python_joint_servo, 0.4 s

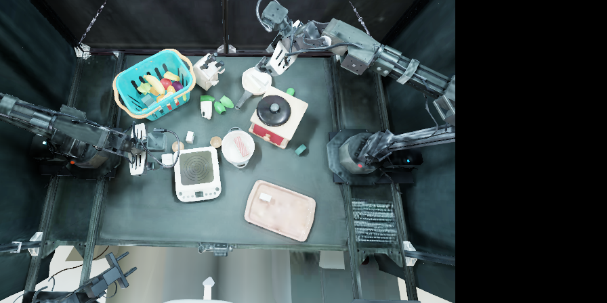R joints -34 -15 16 3 48 -3, 218 -112 267, 33 54 -78, -85 52 0, 62. L joints -13 -27 55 12 36 -26, -36 203 101, 2 -44 -90, 100 9 -2, 58. Camera -234 -28 876, 27 2 -96, 2 -100 -1
right.servo_j([-0.594, -0.256, 0.284, 0.045, 0.844, -0.047])
right.gripper.move(0.062)
left.servo_j([-0.219, -0.474, 0.965, 0.207, 0.633, -0.462])
left.gripper.move(0.058)

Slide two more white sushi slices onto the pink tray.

left.servo_j([-0.215, -0.469, 1.016, 0.213, 0.640, -0.471])
left.gripper.move(0.059)
